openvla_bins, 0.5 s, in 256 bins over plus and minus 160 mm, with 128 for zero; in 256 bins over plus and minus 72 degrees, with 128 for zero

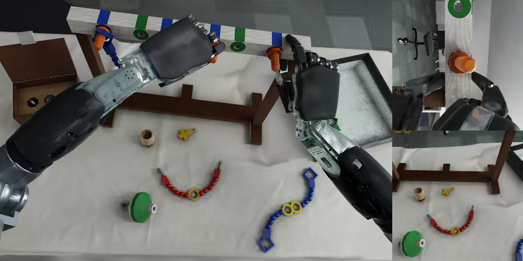R 158 -147 544, -25 -89 37, 7 -40 -91, 32, tips 9 13 127, 9 75 144, -2 35 87, -18 32 83, -36 29 82. L 29 -132 517, 59 -27 76, 67 -36 -65, 11, tips -8 15 126, -4 59 142, 4 34 85, 21 31 80, 37 31 78. Camera 757, 7 -40 -91

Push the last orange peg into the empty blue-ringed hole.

128 128 128 128 128 128 36 128 128 128 128 128 128 128 128 128 128 128 128 128 128 128 128 128 127 129 123 130 0 128 128 128 128 128 128 128 128 128 128 128 128 128 128 128
